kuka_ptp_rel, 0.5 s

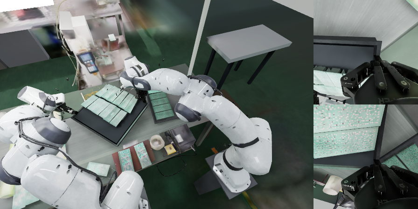R joints 43 56 -27 -64 23 96 156, 601 13 89, -29 -11 -95, 62 -78 -10, 3. L joints 43 48 -27 -83 -3 125 75, 689 503 88, 11 -36 -93, 79 60 -14, 3. Camera -52 179 956, 55 -22 -81, -38 -93 0

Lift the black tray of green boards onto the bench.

R: PTP_REL {A1 2.60, A2 2.62, A3 -4.70, A4 0.22, A5 4.55, A6 0.22, A7 -1.84}
R: GRIP(0.0)
L: PTP_REL {A1 -0.37, A2 1.52, A3 0.44, A4 0.18, A5 0.18, A6 1.28, A7 0.38}
L: GRIP(0.2)
